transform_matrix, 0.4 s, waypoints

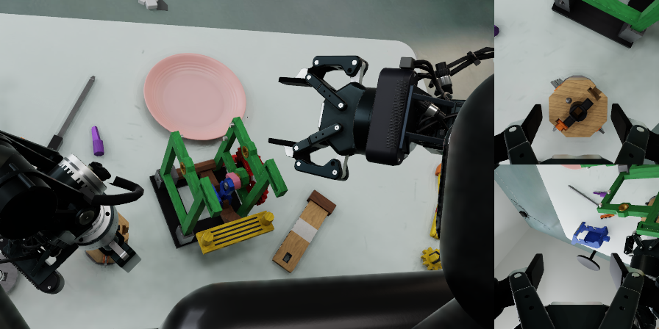R 339 -41 325, 50 59 -63, -84 18 -51, 72. L 285 161 57, 17 -20 -96, -76 -65 0, 84. Camera 3 203 857, 42 -30 -85, -15 -95 27
right matrix: 0.187 -0.845 0.501 0.339 -0.787 0.176 0.591 -0.041 -0.588 -0.505 -0.632 0.325; gripper: 0.072
left matrix: 0.624 -0.762 0.170 0.285 -0.735 -0.647 -0.201 0.161 0.263 0.001 -0.965 0.057; gripper: 0.084

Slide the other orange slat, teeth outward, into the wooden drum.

right matrix: 0.187 -0.845 0.502 0.339 -0.787 0.176 0.591 -0.041 -0.587 -0.506 -0.632 0.325
left matrix: 0.624 -0.763 0.167 0.287 -0.736 -0.646 -0.201 0.157 0.261 0.003 -0.965 0.034
